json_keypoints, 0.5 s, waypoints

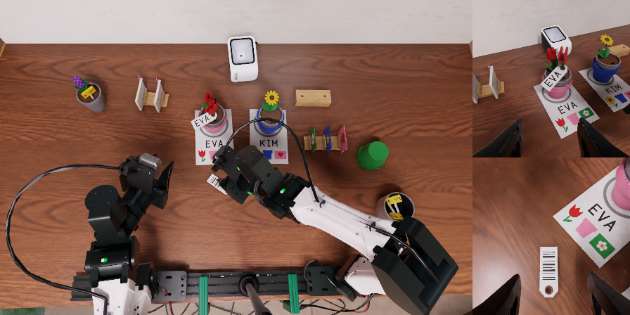R 267 51 118, 38 55 -75, 81 -59 -2, 48. L 266 194 219, 86 -40 -33, -42 -91 -1, 41. Camera 32 51 926, 33 -3 -94, -2 -100 3
{"right": {"points": [221.8, -15.2, 207.1, 239.4, 70.8, 118.4, 294.6, 30.6, 116.7]}, "left": {"points": [163.7, 241.7, 259.0, 253.6, 166.6, 218.9, 279.3, 221.7, 219.4]}}

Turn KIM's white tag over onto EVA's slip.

{"right": {"points": [209.5, -13.0, 120.1, 229.5, 71.9, 30.9, 284.4, 31.3, 30.7]}, "left": {"points": [163.7, 241.5, 259.1, 253.2, 165.9, 218.8, 279.4, 221.9, 219.3]}}
